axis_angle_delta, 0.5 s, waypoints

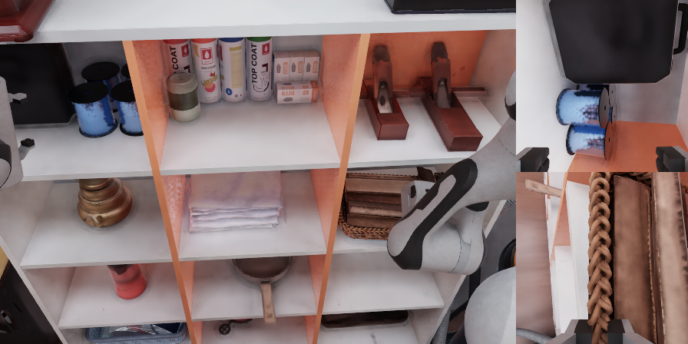R 538 -385 66, 43 15 -89, 90 -13 42, 9. L 539 404 437, 89 -37 -26, 24 -10 97, 75. Camera -141 10 907, 74 -4 -67, -6 -100 -1

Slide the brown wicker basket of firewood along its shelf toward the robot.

right position: -0.5 -0.1 0.9; rotation: 0.35 -0.39 0.85 0.2; gripper: 3.2
left position: 0.0 0.0 0.0; gripper: 7.8
